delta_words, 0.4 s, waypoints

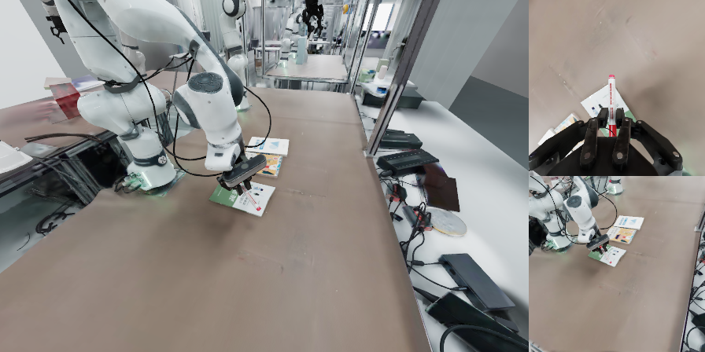R -71 441 468, 12 98 19, -80 21 -57, 15. Camera 580, 0 64 77, 100 0 0

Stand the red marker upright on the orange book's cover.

R right 19 up 33 away 124 tipaway 26 cw 16 tipleft 9 close 15
